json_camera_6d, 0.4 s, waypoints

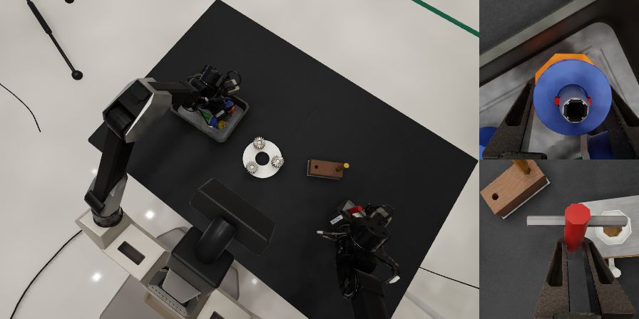R 309 155 684, 38 -36 85, 72 69 -3, 15. L -49 -193 897, 44 -1 90, 43 88 -20, 50. Camera 855, 0 -22 -98
{"right": {"position": [0.309, 0.155, 0.684], "rotation": [0.578, -0.628, -0.521, 0.721, 0.692, -0.033], "gripper": 0.015}, "left": {"position": [-0.049, -0.193, 0.897], "rotation": [0.783, -0.479, -0.397, 0.434, 0.878, -0.202], "gripper": 0.050}}

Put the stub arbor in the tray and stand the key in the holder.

{"right": {"position": [0.309, 0.155, 0.684], "rotation": [0.579, -0.628, -0.520, 0.721, 0.692, -0.034], "gripper": 0.000}, "left": {"position": [-0.052, -0.192, 0.901], "rotation": [0.787, -0.479, -0.390, 0.434, 0.878, -0.203], "gripper": 0.009}}
